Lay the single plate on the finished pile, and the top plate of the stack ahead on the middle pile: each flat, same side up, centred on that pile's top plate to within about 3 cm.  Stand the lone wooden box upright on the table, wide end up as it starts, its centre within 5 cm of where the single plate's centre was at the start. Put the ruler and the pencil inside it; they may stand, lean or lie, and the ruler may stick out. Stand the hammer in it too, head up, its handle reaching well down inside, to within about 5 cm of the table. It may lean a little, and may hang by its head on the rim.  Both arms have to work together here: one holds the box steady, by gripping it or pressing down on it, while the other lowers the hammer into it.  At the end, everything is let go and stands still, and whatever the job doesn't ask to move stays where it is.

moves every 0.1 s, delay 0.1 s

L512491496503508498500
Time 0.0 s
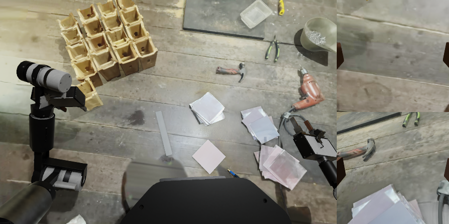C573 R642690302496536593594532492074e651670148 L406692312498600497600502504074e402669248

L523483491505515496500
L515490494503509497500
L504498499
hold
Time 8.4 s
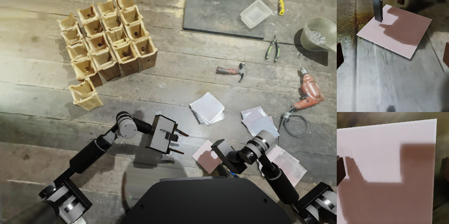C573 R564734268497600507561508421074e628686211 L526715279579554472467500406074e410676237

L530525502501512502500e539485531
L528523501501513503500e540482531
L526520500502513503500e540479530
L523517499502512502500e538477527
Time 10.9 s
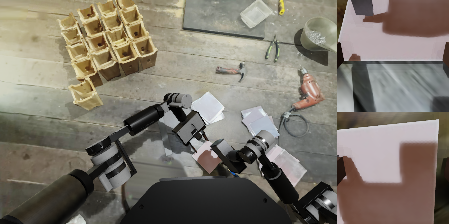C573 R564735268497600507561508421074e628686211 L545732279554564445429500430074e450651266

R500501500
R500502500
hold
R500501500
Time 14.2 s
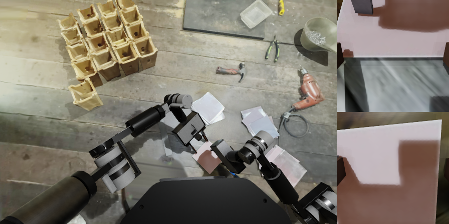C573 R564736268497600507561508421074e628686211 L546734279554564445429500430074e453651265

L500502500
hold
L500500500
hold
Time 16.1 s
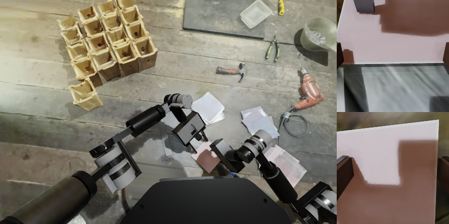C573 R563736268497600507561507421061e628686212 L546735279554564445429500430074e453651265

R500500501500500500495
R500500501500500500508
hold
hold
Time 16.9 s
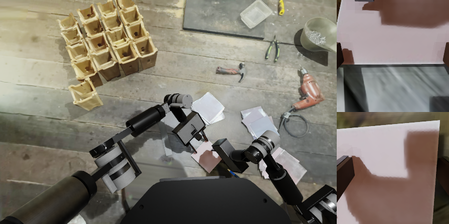C573 R563733269486599508561515422061e633686209 L546735279554564445429500430074e453651265

R500489501502496517500
R500489501504494517500
R500491500504495513500
R500493500503496509508
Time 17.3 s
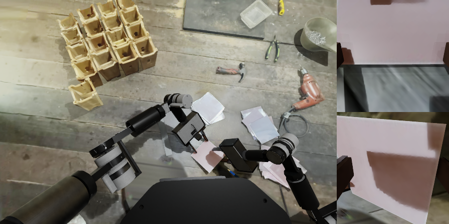C573 R562728269459591509561535428062e645687201 L545734279554564445429500430074e453651265

R500494500503496508500
R500494501504497508500
R499493500506495510500
R499491500509494513500
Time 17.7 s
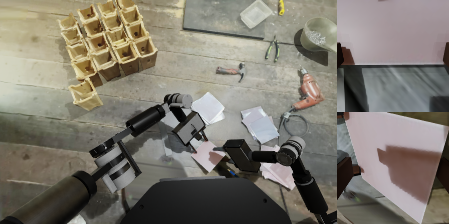C573 R561724269446583512559548436062e652686196 L546734279554564445429500430074e453651265

R500493500509497511500
R500494500509499509500
R499495501510500509500
R498498502511500510500
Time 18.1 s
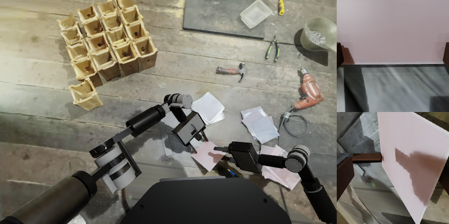C573 R561721270432570522551567446061e660684188 L546734279554564445429500430074e453651265

R498501500506500506500
R499503497501500502500
R497500499
R498501499500499501500
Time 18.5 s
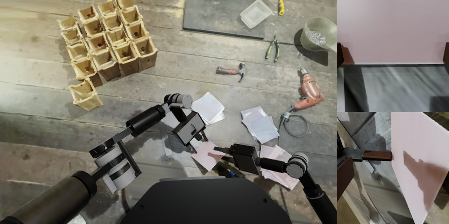C573 R560721270428564526547573450061e663683183 L546734279554564445429500430074e453651265

R498501499
R498501499501499501500
R497501500
R498501499
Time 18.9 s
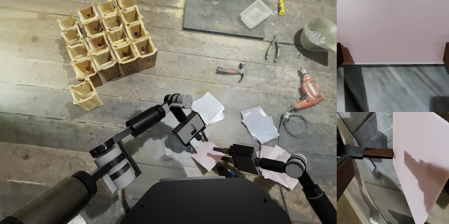C573 R559721270426563525547574452061e663683183 L546734279554564445429500430074e453651265

R498500499500500501500
R498501500
R498501499500499501500
R497500499
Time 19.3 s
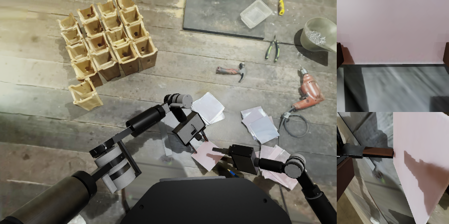C573 R558721270425562525546575452061e663683183 L546734279554564445429500430074e453651265

R498501500501500501500
hold
hold
hold
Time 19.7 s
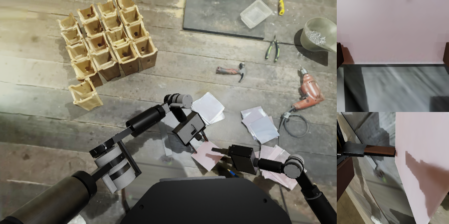C573 R557721270425561525545576453061e663683182 L546734279554564445429500430074e453651265

hold
hold
R499500500500500500490
hold
R500500500500500500460
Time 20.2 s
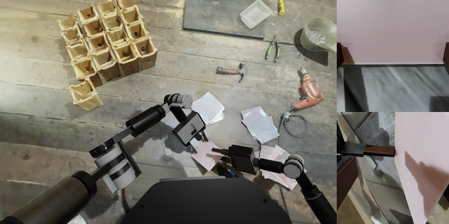C573 R557722270425561525545576453053e663683182 L546734279554564445429500430074e453651265

R500500500500500500460
R500500500500500500469
R500500500500500500482
hold
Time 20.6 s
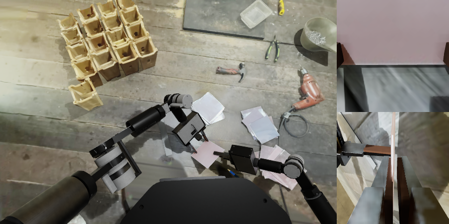C573 R557722270425561525545575453002e663682182 L546734279554564445429500430074e452651265

hold
hold
R506490495 L490490511
R512480491 L481480521
R508476494 L478477526
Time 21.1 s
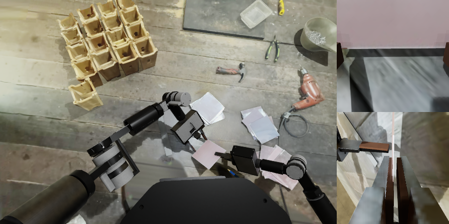C573 R560717268425561525545576453002e664682182 L541730283554564445428500430074e449650267

R502475499 L477477527
R500486501 L487487516
R500497501 L497497505
hold
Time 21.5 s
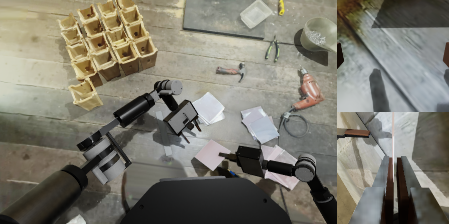C573 R560711267425561525545576453002e666681181 L535725289554564445428500430074e444648270

hold
R506501500499500500499e502499498
R521506498497500500499e505496491
R540510495496500500499e509492480
R558512491495501501499e514487472
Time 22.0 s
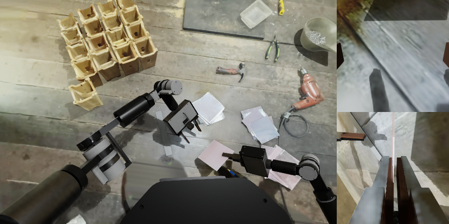C573 R569713267425562523546574450002e668679177 L535725290554564445429500430074e444648270

R573510486494501502499e517483466
R584503483496501503499e519479464
R589494481499501504499e521475463
R590486479502501504499e522473465
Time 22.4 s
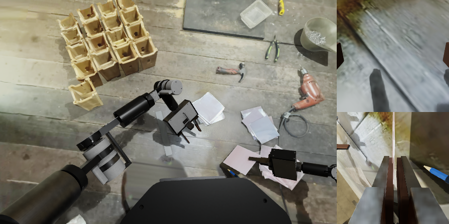C573 R599715262422560520542573446002e675673165 L535725290554564445429500430074e444648270

R587478479505501503499e522472468
R580473480507501503499e520472472
R567472483508501502499e517475477
R549476488507501501499e513480484
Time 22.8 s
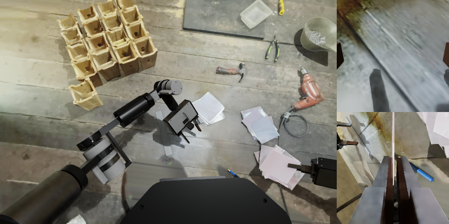C573 R638703254419553526538580454002e684661153 L535725290554564445429500430074e444648270

R528485492505500500499e508488491
R511495497e503496496
R502499499
hold
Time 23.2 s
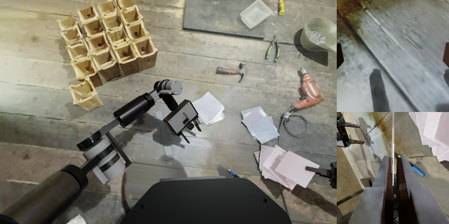C573 R645699252419551528537582458002e687657149 L535725290554564445429500430074e444648270

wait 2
R506511501e499502501
R516535500503501501499e496505503
R521552496505502501499e494507503
R516543494503501500499e495505503
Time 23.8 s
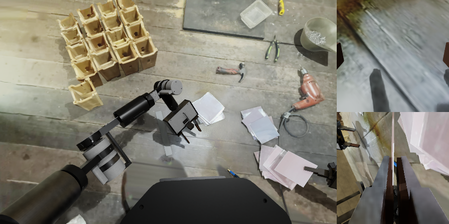C573 R651712251419550531536584461002e686658150 L535725290554564445429500430074e444648270

R506518497e498503502
R501503500
hold
hold
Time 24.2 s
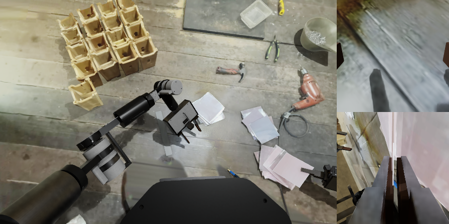C573 R652717251419549532537585461002e686659151 L535725290554564445429500430074e444648270

hold
R502505497496500497535
R505511494492500494535
R506512492491500493517
R504507495495500495500
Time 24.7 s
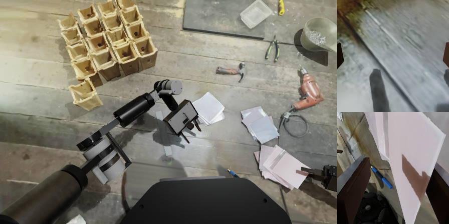C573 R654720249422557528542579455036e688658151 L535725290554564445429500430074e444648270

R503507495495500495500
R505510493492500493500
R506511493491500493500
R504507496494500496500
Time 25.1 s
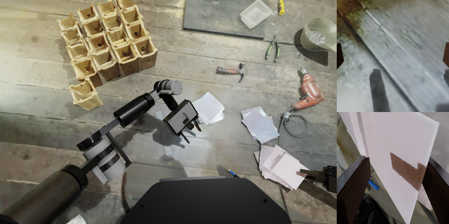C573 R656724247428566522549570447036e691656151 L535725290554564445429500430074e444648270

R505497495
R508492491
R507480491
R505469493
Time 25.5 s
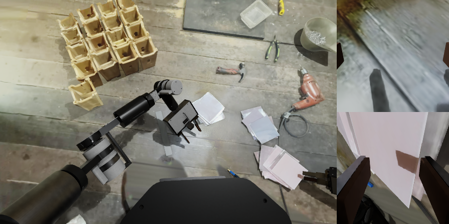C573 R659720244430569520550567445036e694653150 L535725290554564445429500430074e444648270

R489467510494505502500
R472468526487509504500
R481482518493505503500
R496496505
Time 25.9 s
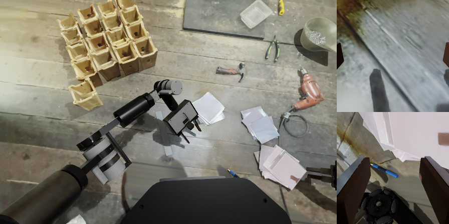C573 R652708249429568518543562434036e697652152 L535725290554564445429500430074e443649270

hold
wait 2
L488492504500493505500
L477484509500487510500
L471483509501486510500
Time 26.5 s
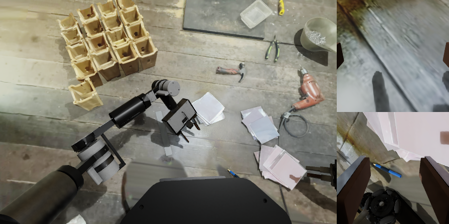C573 R652708249429568518543562434036e697652153 L532722291554567449434496425074e437651269

L472482510502484509500
L472482510502483508500e462519484
L472482510503484507500e469519481
L486490505502491503500
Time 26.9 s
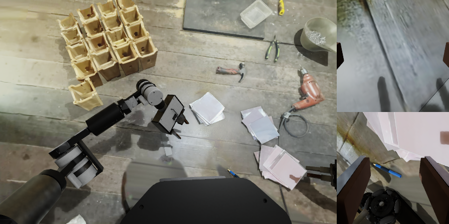C573 R652708249429568518543562434036e697652153 L519712296555576467459490409074e418658265

L496498500
hold
hold
hold
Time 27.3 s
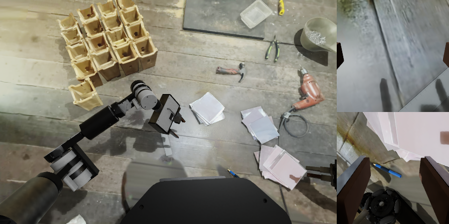C573 R652708249429568518543562434036e697652153 L518712296556577468460490409074e415660262

L500500502500499501500e501500500
L499499507500496501500e501502498
L497497514501492502500e501504495
L494495521502489503500e502506493
L491493528503485504500e503507492
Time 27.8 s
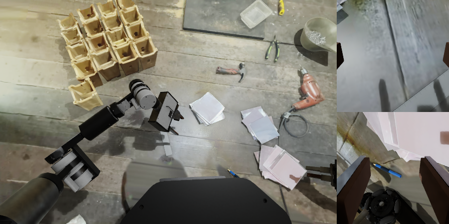C573 R652708249429568518543562434036e697652153 L516711302556579475471491405074e416662261

L487491534503481505500e503508490
L482490539502478505500e504509488
L476488543502474504500e504511486
L468486546503470504500e503512484
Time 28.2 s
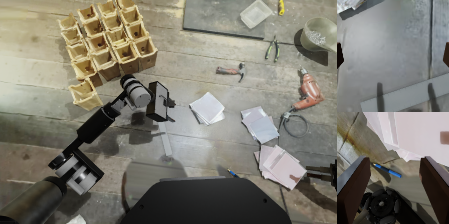C573 R652708249429568518543562434036e697652153 L507706319554584498506493400074e417666256

L458486547502466503500e503512483
L449485546502463502500e504512482
L439485543501461502500e505512482
L430486538501460501500e506511482
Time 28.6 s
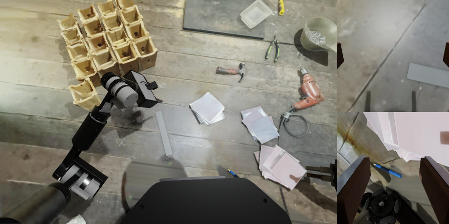C573 R652708249429568518543562434036e697652153 L484700339543586528559497419074e419671248

L424486531501459500500e506511481
L418487522501458499500e506510481
L415488513502458499500e505510481
L415490504502459498500e505509482
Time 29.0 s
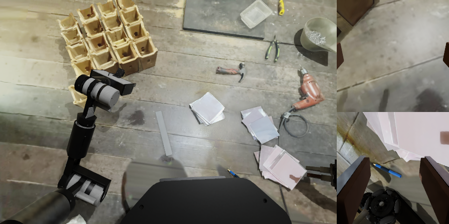C573 R652708249429568518543562434036e697652153 L452694347521585548593498464074e422675242

L418491495502462498500e506508483
L423492488502465498500e505507484
L431493483502468498500e504506486
L442495481502473499500e504505487
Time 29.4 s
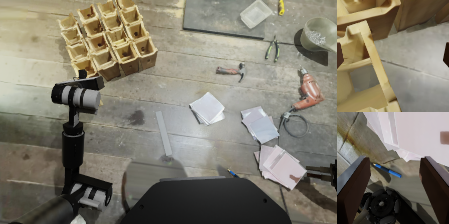C573 R652708249429568518543562434036e697652153 L414690342490583555596495526074e424678234

L454496482502478499500e503504489
L467497486502484499500e502503492
L481498492501492500500e502502495
L494500496e501501498
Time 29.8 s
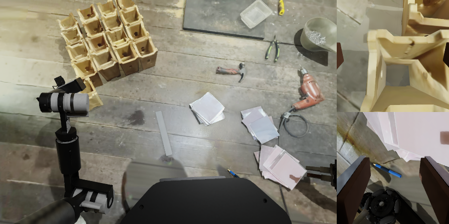C573 R652708249429568518543562434036e697652153 L399688336477582553587493548074e425679231

L499500499
hold
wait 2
R498501502e499503503
R492505509498501501500e494512511
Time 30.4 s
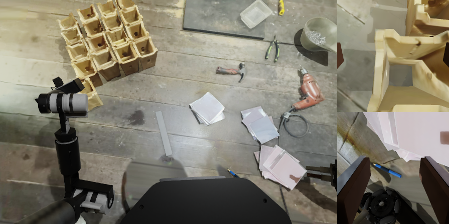C573 R652709250429568518543562434036e696655155 L399689336477582553587493549074e425679231

R483509519495503502500e488524522
R474511530494503503500e481534533
R466510540494503503500e476539545
R460507548493503503500e472540556
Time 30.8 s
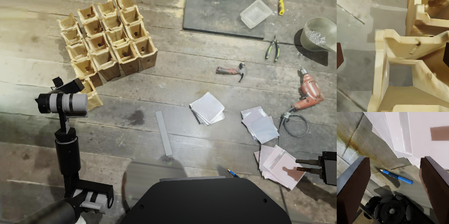C573 R641713261428567515538557427036e688666168 L399689336477582553587493549074e425679231

R454503554492502502500e469538566
R450497560493501501500e467533574
R450489562493501500500e466525578
R451482560493500498500e467516579
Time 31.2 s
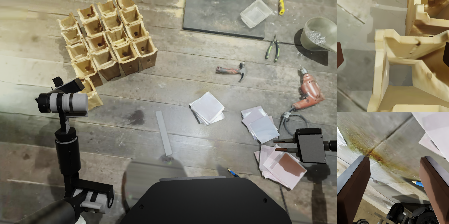C573 R622714281427568509535548420036e676678192 L399688336477582553587493549074e425679231

R454478556495500496500e469508575
R460476549496500495500e472501567
R468476540497500496500e476496556
R476480530499501497500e482495541
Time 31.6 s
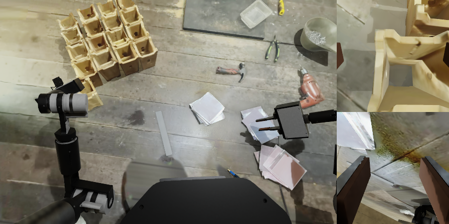C573 R602704304432573503538538416036e662681222 L399688336477582553587493549074e425679231

R486488517499501498500e490496523
R495495506e497498510
R499498502
hold
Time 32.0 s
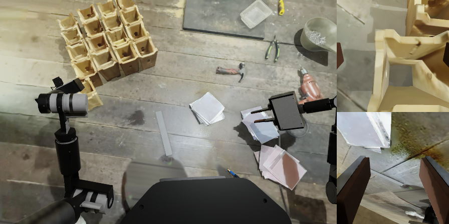C573 R598701308433575503538537415036e658680230 L399688336477582553587493549074e425679231

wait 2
R495504504e497500503
R481512515499500498500e486499513
R462522526498500494500e473496526
R446530534498499491500e462492536
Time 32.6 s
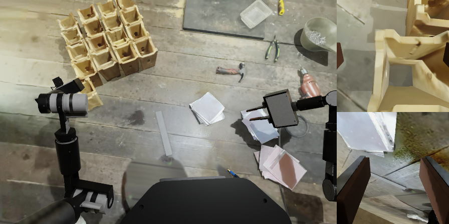C573 R592705312436577502539534414036e653679235 L399688336477582553587493549074e425679231

R436535537499497488500e454487542
R432536537502495484500e449481544
R436533535505493481500e447476543
R445526533508492479500e448472539
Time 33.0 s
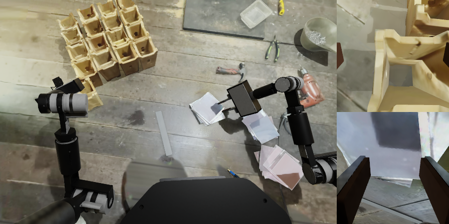C573 R565721327454589501549527417036e633673251 L399688336477582553587493549074e425679231

R456519531510491479500e452470533
R468511528511492481500e460472526
R480504523510493484500e470477518
R490501514506496490500e482486511
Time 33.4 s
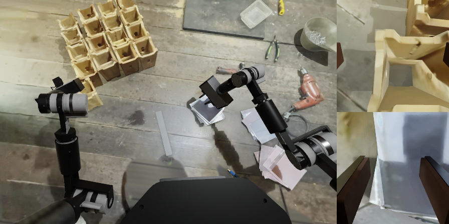C573 R548729340483598513567521429036e614662263 L399688336477582553587493549074e425679231

R496499506502498497500e493494504
hold
hold
hold
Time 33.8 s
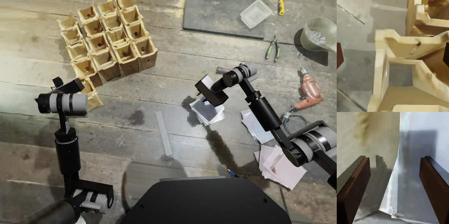C573 R547729342485598515569521430036e611659265 L399688336477582553587493549074e425679231

hold
R500501500
R500502500
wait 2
R500501500
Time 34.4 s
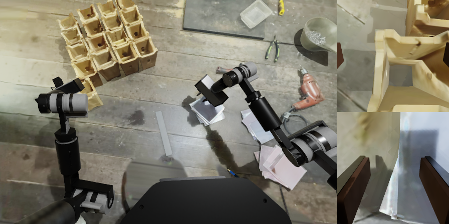C573 R547730342485598515569521430036e611659265 L399688336477582553587493549074e425679231

R500502500
hold
R500501499
R500502499
R500502500e505499503
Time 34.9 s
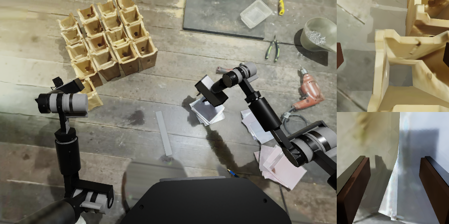C573 R547730342485598515569521430036e611659265 L399688336477582553587493549074e425679231

Re505499504
R501501501
hold
R500501500
